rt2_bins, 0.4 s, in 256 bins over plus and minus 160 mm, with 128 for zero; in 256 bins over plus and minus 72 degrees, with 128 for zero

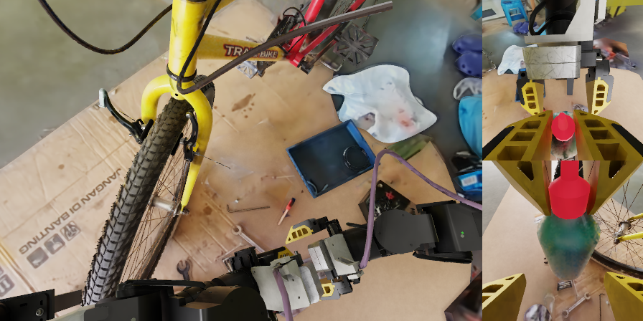R 0 -147 525, -12 86 -50, 99 13 0, 75. L -1 -113 592, 11 -87 -48, -99 -12 0, 19. Camera 38 1 1061, 30 -14 -94, -19 -98 9

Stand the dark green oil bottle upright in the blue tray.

0 127 138 127 128 128 129 55 128 128 128 128 128 128 237
